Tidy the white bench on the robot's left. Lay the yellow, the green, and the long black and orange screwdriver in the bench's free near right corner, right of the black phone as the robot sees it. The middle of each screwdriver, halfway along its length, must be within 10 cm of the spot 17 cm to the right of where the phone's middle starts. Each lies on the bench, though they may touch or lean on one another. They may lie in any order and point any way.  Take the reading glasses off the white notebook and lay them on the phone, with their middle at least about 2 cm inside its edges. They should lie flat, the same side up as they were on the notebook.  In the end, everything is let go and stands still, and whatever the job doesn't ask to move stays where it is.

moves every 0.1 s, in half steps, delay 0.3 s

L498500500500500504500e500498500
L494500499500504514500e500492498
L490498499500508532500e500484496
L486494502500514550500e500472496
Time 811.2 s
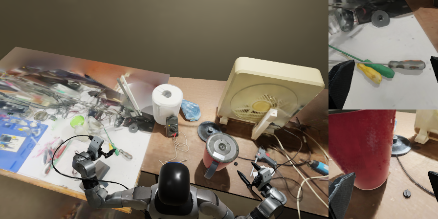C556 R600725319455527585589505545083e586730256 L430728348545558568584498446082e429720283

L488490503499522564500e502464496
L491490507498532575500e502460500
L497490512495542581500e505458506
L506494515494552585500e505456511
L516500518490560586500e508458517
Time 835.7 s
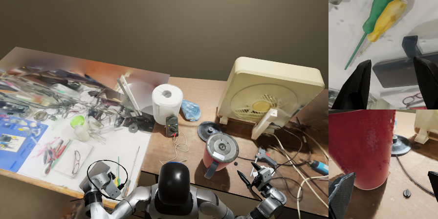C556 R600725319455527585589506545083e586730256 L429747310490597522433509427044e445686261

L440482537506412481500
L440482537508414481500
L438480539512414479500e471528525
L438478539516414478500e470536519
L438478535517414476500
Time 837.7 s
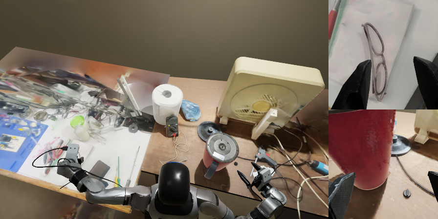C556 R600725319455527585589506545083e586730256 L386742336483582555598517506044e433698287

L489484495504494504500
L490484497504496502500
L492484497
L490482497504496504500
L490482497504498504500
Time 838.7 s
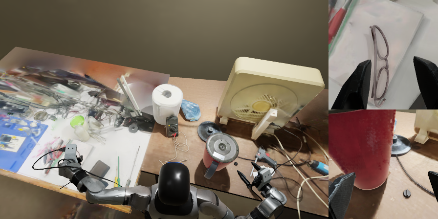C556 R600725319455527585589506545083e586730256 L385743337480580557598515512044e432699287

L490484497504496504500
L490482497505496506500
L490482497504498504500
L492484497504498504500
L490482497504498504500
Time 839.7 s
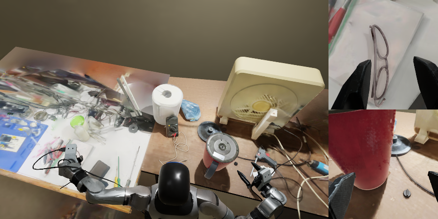C556 R600725319455527585589506545083e586730256 L385743337481580557598515513044e432699287

L488482497506496503500
L490482497504498504500
L489484495505498506500
L490482497505498506500
L490484497504496504500
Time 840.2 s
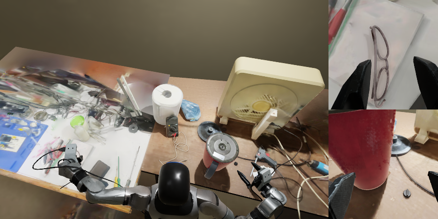C556 R600725319455527585589506545083e586730256 L385743337480580557598515513044e432699287

L490482497504496504500
L490482497504496504500
L492484497504498504500
L492484497504498504500
L487490495506490497535
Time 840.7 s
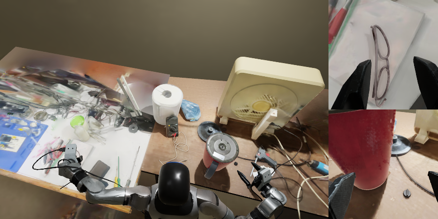C556 R600725319455527585589506545083e586730256 L384743337480580557598515513044e432699287

L481496494507480493535
L477518493508470485523
L475534493512464481500
L477540491509472487500
L479532488508480495500
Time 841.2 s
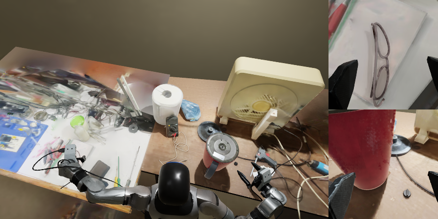C556 R600725319455527585589506545083e586730256 L384745337480580556597510520079e432700288

L481524490506490501500
L485524496504494504500
L486518498504498504500
L483508496505496506500
L483496496505496506500
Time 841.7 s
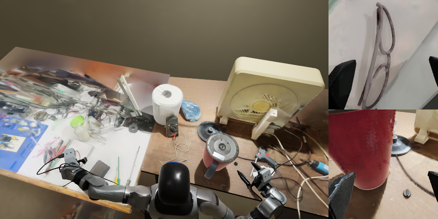C556 R600725319455527585589506545083e586730256 L383756336481581555595501531079e432705292

L487490495503496506500
L489490495
L489490495
L489490495
L489488495
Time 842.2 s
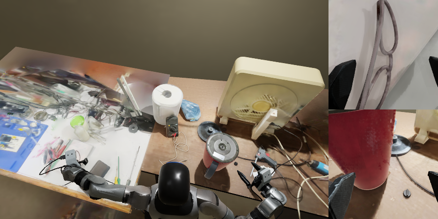C556 R600725319455527585589506545083e586730256 L382759336479580556595502532079e432707293

L489488495
L489488495
L489488495
L489488495
L489488495
L489488495
L489488495
L489488495
L489488495
L489488495
L489488495
L489488495
L489488495
L489488495
L489488495
L489488495
L489488495
L489488495
L489488495
L487486495502498500494
L487482493504498498494
L487482495504498500487
L487484495502496502487
L485484494502496504487
L487484493503496506487
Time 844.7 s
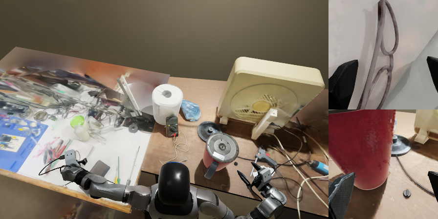C556 R600725319455527585589506545083e586730256 L382758336482580557595499532070e432708294

L490484497503498506487
L490486497502498504487
L488486497502498504487
L488484497502498504487
L488484497503498506487
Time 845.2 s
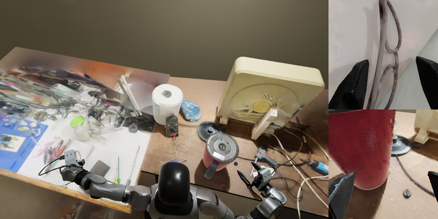C556 R600725319455527585589506545083e586730256 L382758336481580556595499532045e432708294

L487484495503496506494
L488484497503496506494
L487484495502496504494
L487486495502496504504
L487484495502498504500
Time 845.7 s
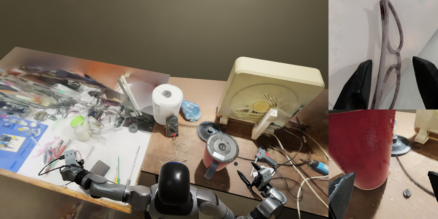C556 R600725319455527585589506545083e586730256 L382758336482580557595499532042e432708294

L487484495503498506500
L487486495503498506500
L487484495503498506500
L487484495502496504500
L487486495
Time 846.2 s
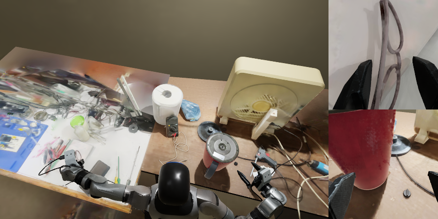C556 R600725319455527585589506545083e586730256 L382758336482580557595499531042e432708294

L485486494502496504500
L487484495503496506500
L487484495503498506500
L490486497
L488484497502498504500
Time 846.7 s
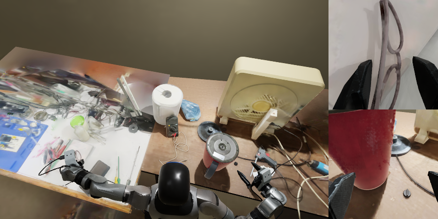C556 R600725319455527585589506545083e586730256 L382758336481580557595499532042e432708294

L485486496503496506500
L485486494501496506500
L487484495503498506500
L487486495
L487486495
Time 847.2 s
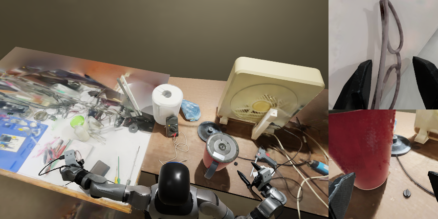C556 R600725319455527585589506545083e586730256 L382758336482580557595499532042e432708294

L487472495
L487458495
L510440481504516498500
L530430464505534493500
L555444450505552491500
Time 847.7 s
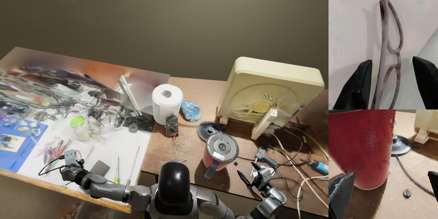C556 R600725319455527585589506545083e586730256 L382757337482580558595499531042e432706292

L572472446505562489500
L578490441503564494500
L574494441504560498500
L564496442502552502500e507482441
L558502445502546504500e508488443
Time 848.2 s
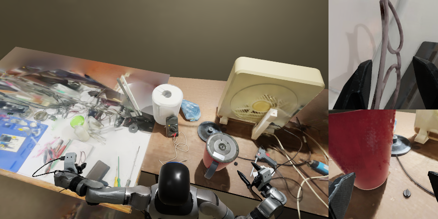C556 R600725319455527585589506545083e586730256 L395749327511579560599490495042e432699284

L546514446499536506500
L539526449497530506500
L523528473501518506500
L506530485503508506500
L495526491
